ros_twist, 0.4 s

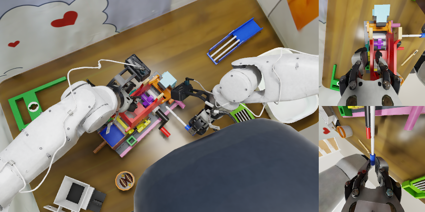R 249 -120 110, -17 55 -81, 28 -77 -58, 13. L 416 3 158, 16 -46 -87, -94 -33 0, 22. Camera 179 25 1030, 20 -9 -98, -42 -91 0

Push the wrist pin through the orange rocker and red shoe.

right_twist: {linear: {x: 0.000, y: 0.000, z: 0.000}, angular: {x: 0.00, y: 0.00, z: 0.00}}
right_gripper: {position: 0.000}
left_twist: {linear: {x: 0.000, y: 0.000, z: 0.000}, angular: {x: 0.00, y: 0.00, z: 0.00}}
left_gripper: {position: 0.022}
